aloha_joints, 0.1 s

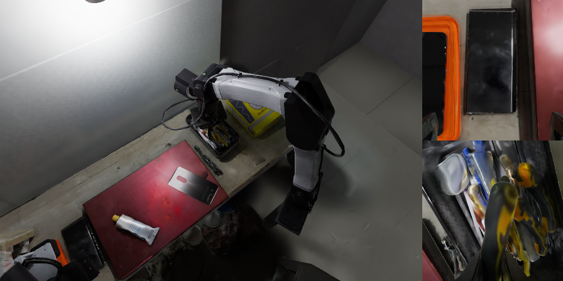R joints -4 110 89 -65 6 36, 376 -352 95, 7 -10 -99, -65 -76 3, 17. L joints -14 105 81 -37 4 7, 441 188 119, 47 -19 -86, -38 -92 0, 85. Camera 152 3 759, 25 -41 -88, -86 -52 0
[-0.244, 1.828, 1.422, -0.638, 0.075, 0.130, 0.87, -0.066, 1.914, 1.562, -1.143, 0.097, 0.636, 0.17]

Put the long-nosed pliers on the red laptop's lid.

[-0.244, 1.828, 1.422, -0.638, 0.075, 0.130, 0.87, -0.066, 1.892, 1.585, -1.143, 0.100, 0.635, 0.03]
